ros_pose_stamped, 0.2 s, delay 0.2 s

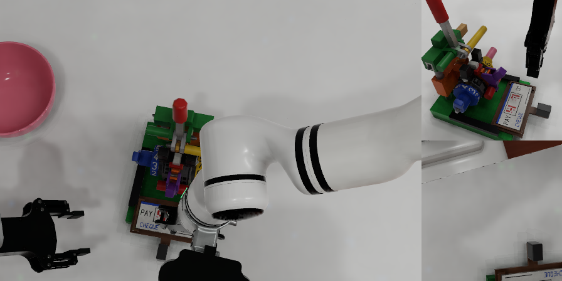R 274 28 102, 4 17 -99, 28 94 17, 25. L 278 172 118, 11 -69 -72, -99 -12 -3, 45. Camera 102 9 1035, 30 -3 -95, -9 -100 0
right_pose: {position: {x: 0.2742, y: 0.0281, z: 0.1021}, orientation: {x: 0.145, y: 0.986, z: 0.086, w: 0.010}}
right_gripper: {position: 0.0246}
left_pose: {position: {x: 0.2783, y: 0.1721, z: 0.1181}, orientation: {x: 0.689, y: -0.620, z: 0.291, w: 0.237}}
left_gripper: {position: 0.0455}

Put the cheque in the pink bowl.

right_pose: {position: {x: 0.3068, y: -0.0100, z: 0.1303}, orientation: {x: 0.161, y: 0.972, z: 0.165, w: 0.039}}
right_gripper: {position: 0.0242}
left_pose: {position: {x: 0.2865, y: 0.1531, z: 0.1064}, orientation: {x: 0.654, y: -0.682, z: 0.241, w: 0.223}}
